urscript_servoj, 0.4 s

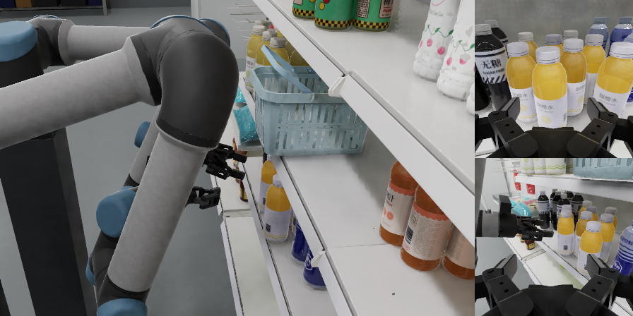R joints -170 -14 127 -269 -47 -14, 404 78 -68, 54 78 -31, 81 -58 -6, 85. L joints -194 0 116 -277 -88 1, 538 316 -161, 93 -19 -33, -21 -98 -2, 85. Camera 358 -879 506, 12 88 -47, 99 -14 0
servoj([-2.9637, -0.2357, 2.2187, -4.6894, -0.8243, -0.2444]) # right
rq_move(0) # right
servoj([-3.3796, 0.0006, 2.0250, -4.8321, -1.5375, 0.0116]) # left
rq_move(0) # left

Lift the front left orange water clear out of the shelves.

servoj([-2.9742, -0.2088, 2.1842, -4.6967, -0.7778, -0.2785]) # right
servoj([-3.3863, 0.0356, 1.9825, -4.8575, -1.5210, 0.0004]) # left
